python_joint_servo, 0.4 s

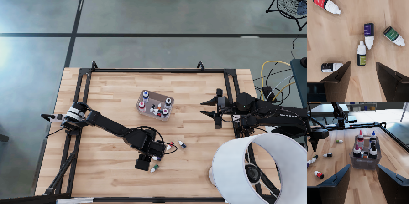R joints -9 26 20 -15 1 0, 45 -210 189, 17 93 -34, 98 -18 0, 37. L joints -20 119 93 -53 -1 -8, -146 51 66, -4 -16 -99, -98 21 0, 36. Camera -293 31 1006, 41 0 -91, 0 -100 0
right.servo_j([-0.162, 0.454, 0.355, -0.255, 0.012, 0.003])
right.gripper.move(0.037)
left.servo_j([-0.345, 2.084, 1.621, -0.927, -0.024, -0.132])
left.gripper.move(0.036)

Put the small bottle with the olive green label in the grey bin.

right.gripper.move(0.038)
left.servo_j([-0.343, 2.122, 1.572, -0.839, -0.019, -0.134])
